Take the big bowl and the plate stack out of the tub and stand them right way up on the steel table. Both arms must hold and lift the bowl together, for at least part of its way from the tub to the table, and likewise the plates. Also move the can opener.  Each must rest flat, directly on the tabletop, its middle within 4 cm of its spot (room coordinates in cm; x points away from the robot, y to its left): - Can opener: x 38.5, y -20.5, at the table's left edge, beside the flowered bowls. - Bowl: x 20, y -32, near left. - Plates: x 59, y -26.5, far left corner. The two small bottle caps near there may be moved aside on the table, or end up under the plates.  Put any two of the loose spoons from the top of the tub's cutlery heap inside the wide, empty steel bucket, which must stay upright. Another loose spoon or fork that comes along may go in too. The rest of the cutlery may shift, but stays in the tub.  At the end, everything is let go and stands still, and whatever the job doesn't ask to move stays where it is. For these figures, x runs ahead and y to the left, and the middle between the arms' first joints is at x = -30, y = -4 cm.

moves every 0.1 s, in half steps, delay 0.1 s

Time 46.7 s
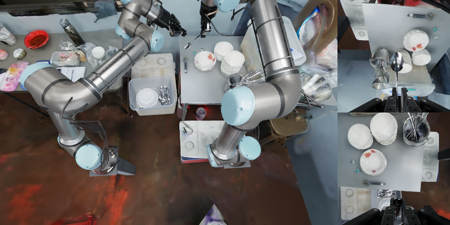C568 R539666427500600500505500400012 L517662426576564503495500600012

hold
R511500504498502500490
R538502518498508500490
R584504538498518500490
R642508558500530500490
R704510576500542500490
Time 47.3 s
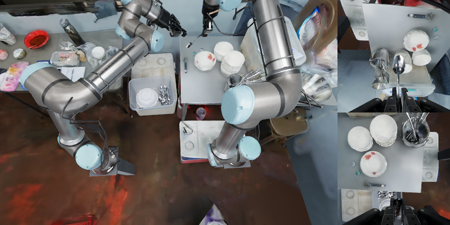C568 R545666429500600500500500400012 L517662426576564503495501600012

R766512583500554500490
R722510565500544500490
R766512557500552500490
R700510538498538500490
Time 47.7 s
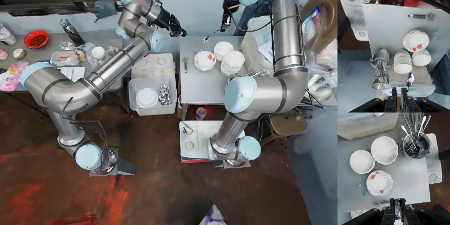C568 R569667438500600500483500401012 L517662426576565503495501600012

R757512530498548500490
R700510518498538500490
R767512504498550500490
R709510498500538500490
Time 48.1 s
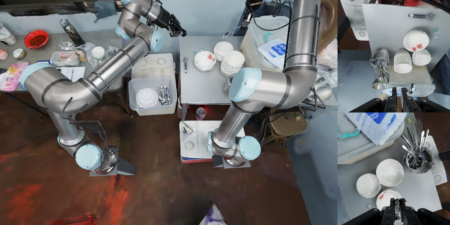C568 R600668442500600500464500407012 L517662426576564503495501600012

R778512478500552500490
R717510478500540500490
R784514450500554500490
R720512455500542500490
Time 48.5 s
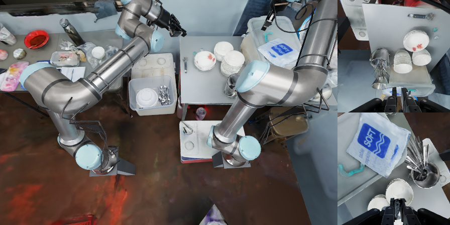C568 R629669440500600500447500415012 L517662426576564503495501600012

R778514421500554500490
R713510432500542500490
R768512394500552500490
R704510413498540500490
